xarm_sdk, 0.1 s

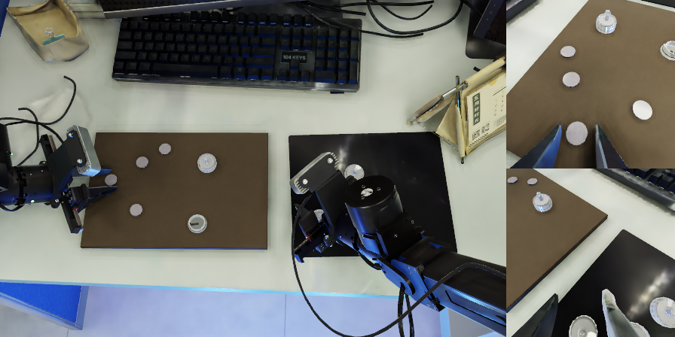R 310 -66 52, 57 52 -64, 67 -74 -1, 42. L 349 264 23, 33 -72 -61, -90 -43 1, 32. Camera 23 -9 861, 38 4 -92, 3 -100 -3
right.set_servo_cartesian([309.5, -66.2, 52.0, -179.1, -50.2, 41.3])
right.set_gripper_position(405)
left.set_servo_cartesian([348.5, 263.8, 23.3, 178.8, -52.4, -63.6])
left.set_gripper_position(312)

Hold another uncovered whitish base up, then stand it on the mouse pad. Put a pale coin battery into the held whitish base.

right.set_servo_cartesian([302.5, -31.0, 52.2, -179.5, -50.6, 49.0])
right.set_gripper_position(410)
left.set_gripper_position(316)
